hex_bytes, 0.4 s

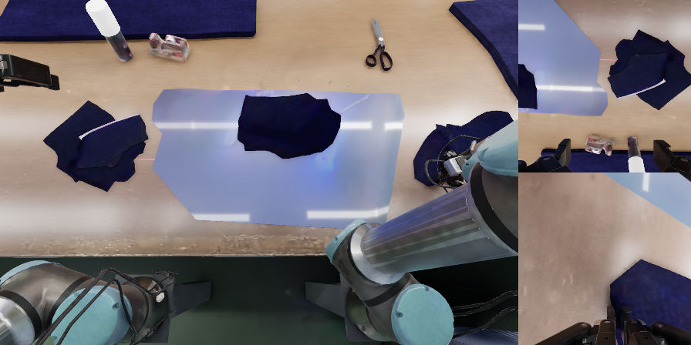R 566 734 272, 1 100 0, -23 0 97, 9. L -377 334 292, 1 87 50, -100 2 -2, 87. Camera 756, 0 93 38, 100 0 0

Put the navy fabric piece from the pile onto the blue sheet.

8DE7F64B9800800800FFF800800800800800800006
